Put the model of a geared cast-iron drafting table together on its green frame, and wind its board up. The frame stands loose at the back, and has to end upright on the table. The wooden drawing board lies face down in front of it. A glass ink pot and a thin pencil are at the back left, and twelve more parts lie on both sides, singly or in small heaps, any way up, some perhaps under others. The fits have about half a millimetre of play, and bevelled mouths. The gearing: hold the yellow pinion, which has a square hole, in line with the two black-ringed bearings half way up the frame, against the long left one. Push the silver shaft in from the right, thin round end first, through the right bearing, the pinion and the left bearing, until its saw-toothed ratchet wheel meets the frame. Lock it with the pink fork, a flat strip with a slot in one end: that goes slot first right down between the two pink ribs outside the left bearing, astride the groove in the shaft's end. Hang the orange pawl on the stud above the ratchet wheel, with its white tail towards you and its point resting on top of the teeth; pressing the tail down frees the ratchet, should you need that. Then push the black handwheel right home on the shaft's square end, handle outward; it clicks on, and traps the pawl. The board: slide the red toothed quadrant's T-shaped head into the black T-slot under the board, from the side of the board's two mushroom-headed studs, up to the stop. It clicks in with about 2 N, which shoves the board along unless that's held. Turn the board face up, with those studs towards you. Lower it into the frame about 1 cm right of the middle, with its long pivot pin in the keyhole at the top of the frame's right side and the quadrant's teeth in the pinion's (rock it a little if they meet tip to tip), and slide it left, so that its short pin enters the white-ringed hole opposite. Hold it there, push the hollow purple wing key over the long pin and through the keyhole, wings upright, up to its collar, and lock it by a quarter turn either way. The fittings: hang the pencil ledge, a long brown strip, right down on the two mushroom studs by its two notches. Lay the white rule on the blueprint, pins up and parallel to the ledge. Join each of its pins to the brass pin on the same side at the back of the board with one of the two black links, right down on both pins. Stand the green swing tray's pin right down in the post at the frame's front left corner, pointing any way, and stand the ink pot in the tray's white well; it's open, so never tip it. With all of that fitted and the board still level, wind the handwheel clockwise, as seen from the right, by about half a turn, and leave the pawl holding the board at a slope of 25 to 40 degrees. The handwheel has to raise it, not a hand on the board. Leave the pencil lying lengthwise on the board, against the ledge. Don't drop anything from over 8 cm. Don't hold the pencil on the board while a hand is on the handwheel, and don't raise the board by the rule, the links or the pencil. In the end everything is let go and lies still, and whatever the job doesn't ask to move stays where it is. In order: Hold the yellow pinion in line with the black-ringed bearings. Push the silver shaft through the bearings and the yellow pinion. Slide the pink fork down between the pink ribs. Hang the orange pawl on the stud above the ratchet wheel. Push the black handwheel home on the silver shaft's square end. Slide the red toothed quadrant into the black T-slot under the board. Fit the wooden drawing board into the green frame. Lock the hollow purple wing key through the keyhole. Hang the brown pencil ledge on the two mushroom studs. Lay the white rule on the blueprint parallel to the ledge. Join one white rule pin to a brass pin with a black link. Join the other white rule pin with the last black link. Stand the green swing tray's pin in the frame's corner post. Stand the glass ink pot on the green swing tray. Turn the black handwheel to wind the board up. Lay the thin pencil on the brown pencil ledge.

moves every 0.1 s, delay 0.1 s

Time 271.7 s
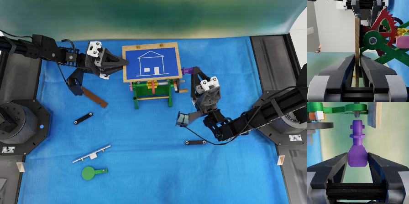C569 R533652337465500594499400499031 L481646339598497482503600501006

R497500500
R497499500
R497499500
R497499500
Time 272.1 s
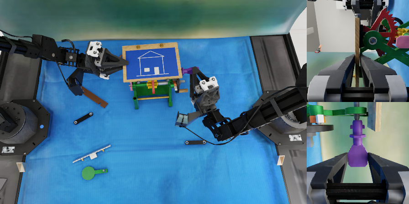C569 R532652337465500594499400499031 L481646339598497482503600501006

R497500500500499500490
R497500501
R497499500
hold
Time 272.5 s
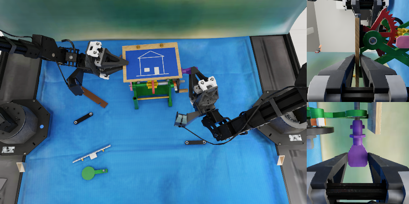C569 R531652337464500593499400500031 L481646339598497482503600501006

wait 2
R498500501
R496501500
R496501500
R496501500500501500490
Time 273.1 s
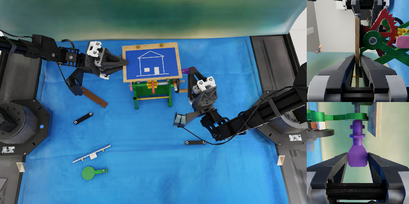C569 R530653337464500593499400499031 L481646339598497482503600501006

R496501500
R496500500
R496500500501502501490
R497500500
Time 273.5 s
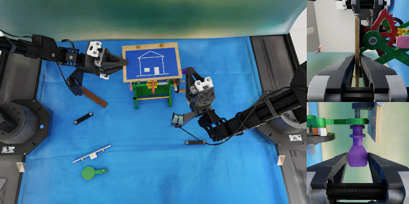C569 R528653337464499593499400499031 L481646339598497482503600501006

R497500500
R497500500
R496500500
R495500500
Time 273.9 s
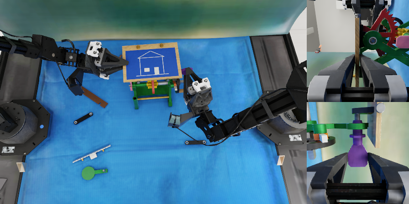C569 R527653337465499594500400499031 L481646339598497482503600501006

R494499500
R494499500
R496500500
hold
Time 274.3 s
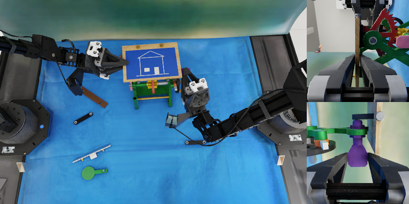C569 R525653336466499594500400498031 L481646339598497482503600501006

hold
hold
R499499500496500500490
R498499500492499500490
R499499500485499500490
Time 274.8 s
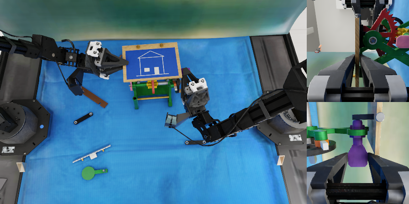C569 R525653336466502594499400502031 L481646339598497482503600501006

R499499501480499500490
R499499501478500500490
R500499501477500501490
R500499501477500501490
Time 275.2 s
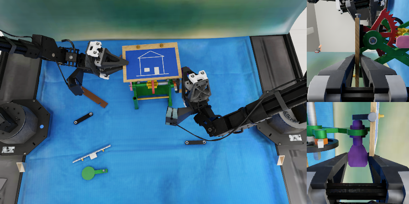C569 R525653336466525591496403525031 L481646339598497482503600501006

R500499501477500501490
R499499500477501501490
R500500500476501500490
R500499500476501501490
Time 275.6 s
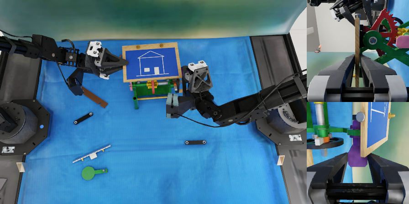C569 R525653336467546582494412547031 L481646339598497482503600501006

R500499501476501501490
R500500501477501501490
R500500500477501501490
R500500500476502501490
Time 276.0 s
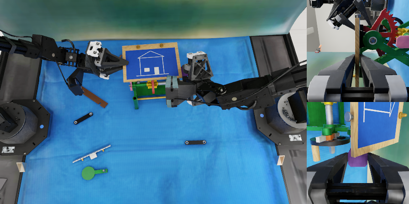C569 R525652336468569565491430571031 L481646339598497482503600501006

R499499500476502501490
R499499500476502501490
R500500500476502501490
R500500499476502501490
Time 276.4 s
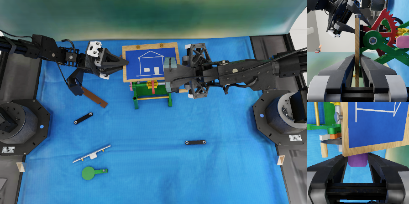C569 R525652336470585544490452587031 L481646339598497482503600501006

R500500499476502501490
R499499499477502501490
R499500499477503501490
R499500499477502501490
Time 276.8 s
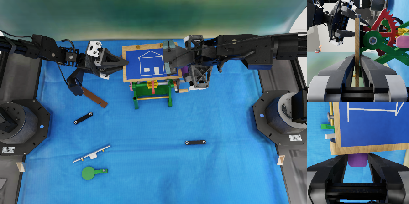C569 R525652336472594520490476597031 L481646339598497482503600501006

R499499499477502500490
R499499499481502500490
R499499499485502500490
R499499499492501501490
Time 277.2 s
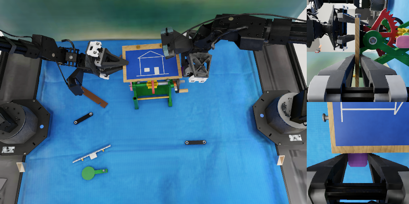C569 R525652336474597499491498600031 L481646339598497482503600501006

R499499500496500501490
hold
hold
hold
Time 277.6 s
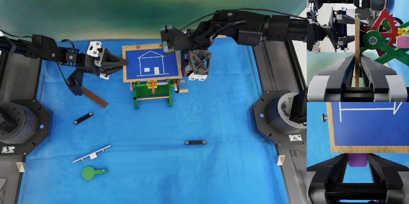C569 R525652336474597497491501600031 L481646339598497482503600501006

hold
hold
hold
hold
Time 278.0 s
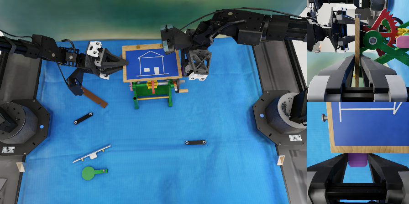C569 R525652336474596496491502600031 L481646339598497482503600501006

hold
R499499499500501501519 L500500500501499500514
R499499500500501501519
R499499500500500501514 L500502500
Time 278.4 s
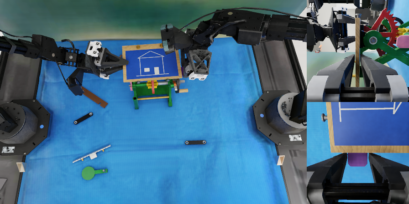C569 R525652337474596496492502600047 L481645339598497482503600501017

L500504500500500500495
R498500498 L500504500499500500494
R499500498 L500504500
L500505500499500501513
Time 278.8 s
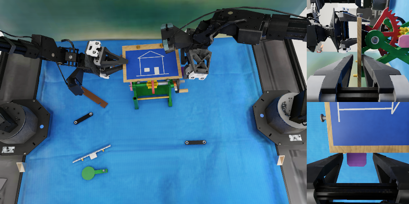C569 R525652337473596496492502600048 L481645339598496482504600501013

R500500498 L500505500499500501514
L500505501499500501508
L500504500
L500502500
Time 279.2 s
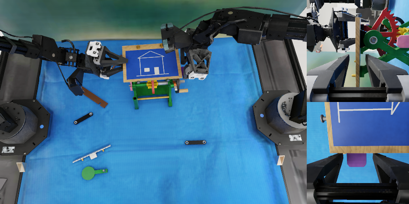C569 R525652337473596496492502600048 L481646339598496482504600501026

hold
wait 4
R502494500 L489501502
R502487501 L479501504
R504481502 L469506512499497502505
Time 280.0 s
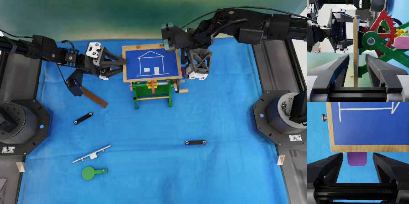C569 R526651336474596495491503600048 L478647338598497481503600500026

R503475503 L465509518499495504505
R503478504 L472508515499495504500
R503479505 L483515518498492508509
R503481506 L491523520497489512508
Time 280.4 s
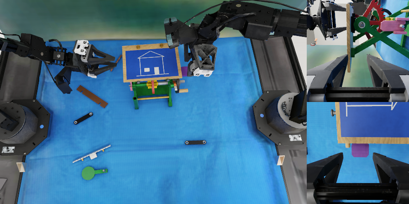C569 R527644336474596495490503599048 L469651344599502487497600498034

R501485505 L496527525497485515508
R500491505 L498526529498483515500
R499495505 L500524530500483515500
R499496505 L502521528500483515500
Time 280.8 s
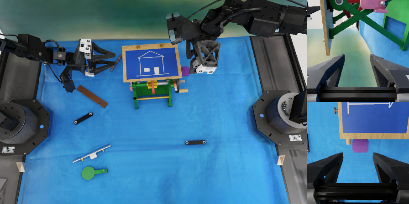C569 R528642336474596495490503599048 L467661354598520506480598493042

R498496505 L503517525500484515500
R498496506 L503514525501484515500
R499497504 L501511524500484514500
R500499502 L500510523500484514500
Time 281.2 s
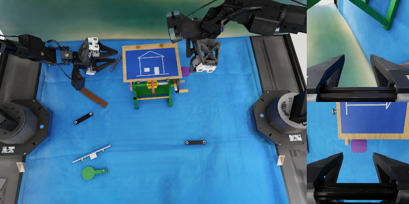C569 R528641337473596496491502600048 L467669362589539524463592486042

L497509520499484514500
L495509517498484514500
L493508513496484514500
L492507510495485513500
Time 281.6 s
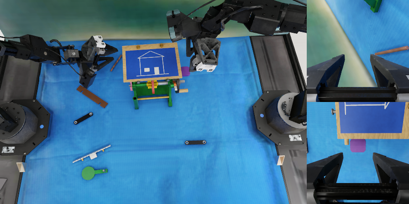C569 R528641337473596496491502600048 L464675367574556537451583473042

L491505506495485513500
L489506503494485513500
L489505497492486513500
L488504493491487513500
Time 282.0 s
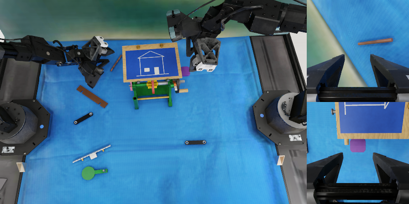C569 R528641337473596496491502600048 L458680368555572542444570455042

L487502488491488513500
L487502484490489513500
L487501479488490513500
L486501475487490513500
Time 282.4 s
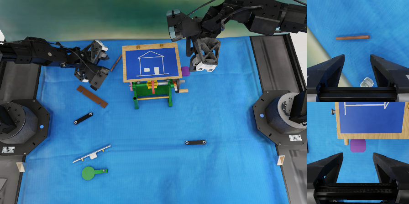C569 R528641337473596496491502600048 L452684361536586538441552438042

L487498470486491513500
L487497466486492512500
L488494464486493512500
L489493465486495511500
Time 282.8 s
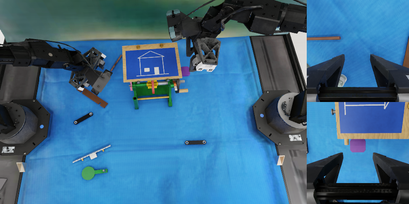C569 R528641337473596496491502600048 L446685349517596523442529424042

L494493475490497507500
L496492479492498506500
L497492481493499505500
L497492481493499505500
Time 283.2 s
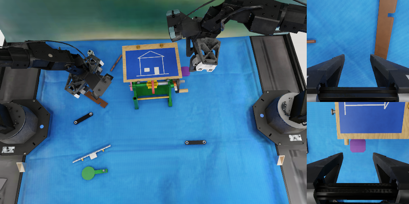C569 R528641337473596496491502600048 L443685340507599511443513419042

L498492485495500503500
L500492488496500503500
L501493491497500502500
L501493492497500501500
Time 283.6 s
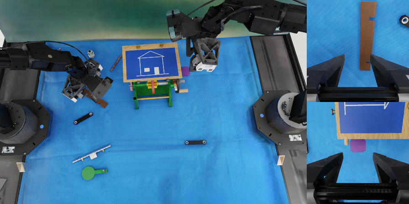C569 R528641337473596496491502600048 L441684335502600504444505417042

L501493493498500501500
L501493493498500501500
L501493493498501501500
L502494495
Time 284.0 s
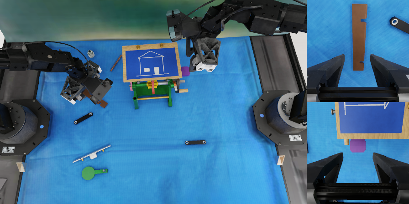C569 R528641337473596496491502600048 L440683332500600501445501417042

L504494498
L504495500
L504495501
L504496501
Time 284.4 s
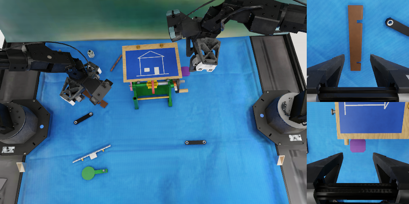C569 R528641337473596496491502600048 L440683331500600500444500417042

L504495501
L503496501
L502498500
hold
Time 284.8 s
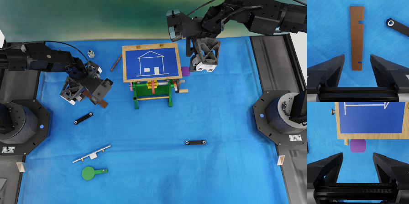C569 R528641337473596496491502600048 L441682331501600500444501417042

hold
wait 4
L500509500
L500516500
L498516499499500501500
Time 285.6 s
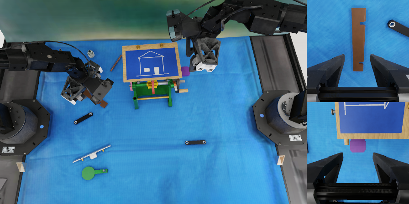C569 R528641337473596496491502600048 L443683332502600501444503417042

L495517498
L494518498498500503500
L494518498
L494514497
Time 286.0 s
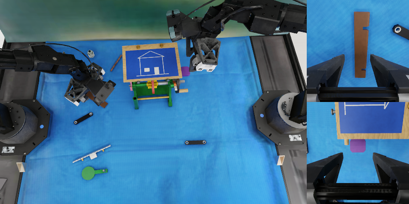C569 R528641337473596496491502600048 L443688332502600501444502417042

L494513498
L494513498
L493514498
L493514497
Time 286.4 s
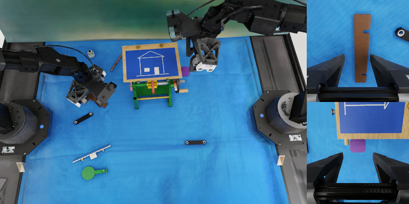C569 R528641337473596496491502600048 L443690332502600501444502417042

L493511497
L493508497
L493506498
L493505497
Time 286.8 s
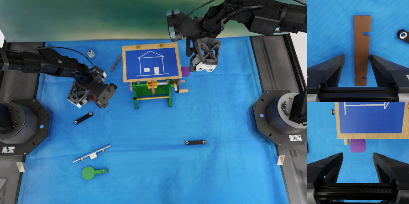C569 R528641337473596496491502600048 L443692332502600501444502417042

L493505497
L493505497
L495504498
L497502499
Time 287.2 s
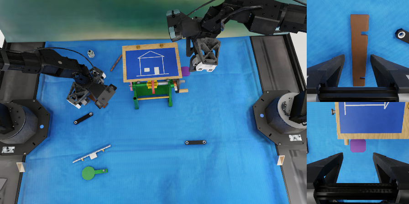C569 R528641337473596496491502600048 L442693331501600500444500417042

hold
hold
hold
L500500500500500500470
L499500500500500500470
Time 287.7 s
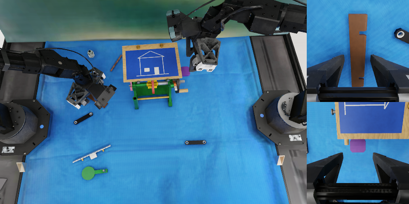C569 R528641337473596496491502600048 L442693331501600500444500417030

L499500500500500500482
L500500500500500500489
L500500500500500500489
L500500500500500500489
L500493500
L500484500
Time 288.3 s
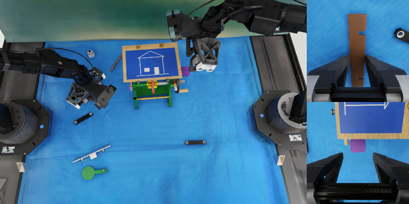C569 R528641337473596496491502600048 L441693331500600500444500417023

L500475500
L503469502
L506470503
L507472504
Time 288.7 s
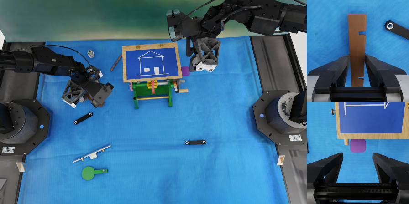C569 R528641337473596496491502600048 L440686330498600498444498417023

L507481504
L507488504
L506493504
L506494504
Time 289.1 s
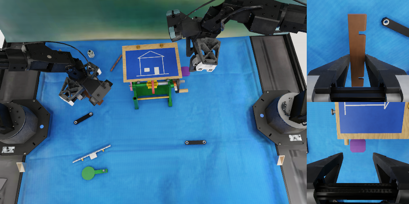C569 R528641337473596496491502600048 L440682330498600498444498417023

L506494504
L507494505
L505495504
L503497502
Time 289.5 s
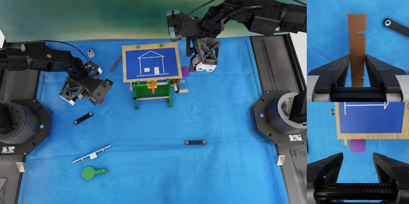C569 R528641337473596496491502600048 L441681331500600499443499418023

L501498501
hold
hold
hold
R499496504501500504485 L501496500503501503490
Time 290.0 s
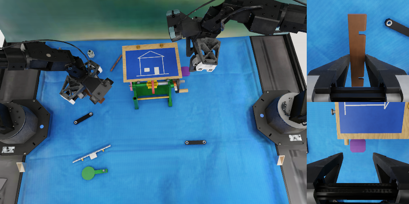C569 R528641337473596496491502600048 L441681331500600500443500418023

R497491507501499507485 L501492500506503505490
R494487512501499512463 L504485498511506508490
R492485515500498515471 L506480498515509509490
R486491518500499518477 L509474499519509508490
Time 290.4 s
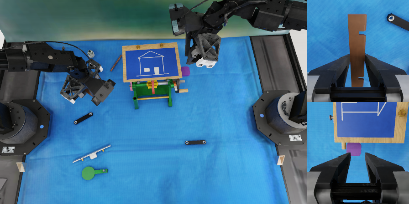C569 R525637340462592495489500599006 L442676332492599511440504420023

R480498518499500519493 L510471501520508506490
R476506518499502518500 L513468502522507504490
R474514520498504516500 L514465503523506502490
R480515518498505512500 L517463501523505499490
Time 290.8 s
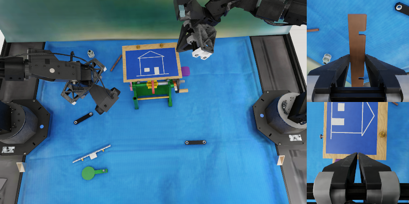C569 R516637347442581495489498599000 L445666333487593536435519427023

R486514515498505509500 L518461501523504497490
R493509508499504505500 L518460499522503494490
R498506504499502502500 L518459498522503493490
R501505500 L513472498515503494490
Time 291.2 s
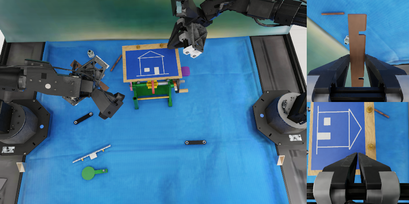C569 R512639351435576497494498600000 L451652333492581559434540436023

R502504499 L513471496514502493490
R502505499 L515466495516501491490
R502504499 L512472495513501492490
R502503500 L517472494514500491490
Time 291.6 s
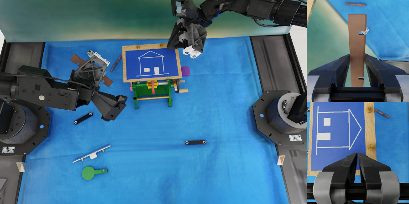C569 R512639350435576496493499600000 L455643332498570571437554444023

R501502501 L521468494516498489490
L530470494518496488490
L535476494518495488490
L540485496518492488490
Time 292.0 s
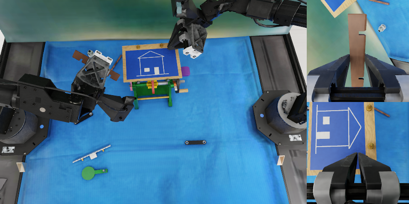C569 R512640351435576496494499600000 L464633331502556583449572452023

L542491497518491488490
L530495497513494492490
L529499496513495492490
L534500495514493489490
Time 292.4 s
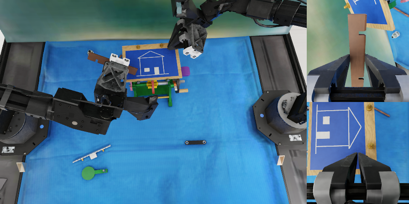C569 R512640350435576496494499600000 L475631332498542591462583460023

L539503494517493487490
L540505492518494486490
L537507491518495486490
L532508490516496487490
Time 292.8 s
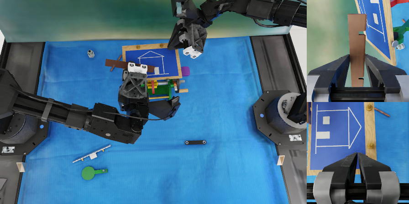C569 R512640350435576496494499600000 L488634331493525597478594474023

L524505491513498489490
L519504491511499490490
L516502492510500491490
L514502491509500492490
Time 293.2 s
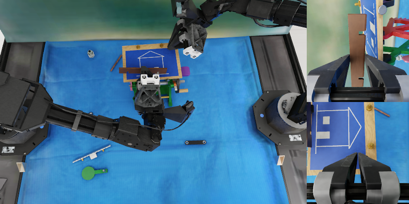C569 R512640350435576496494499600000 L495638330491513599488598486023

L512501492508500493490
L510500492507500493490
L506497494505501495490
L506498494505501495490
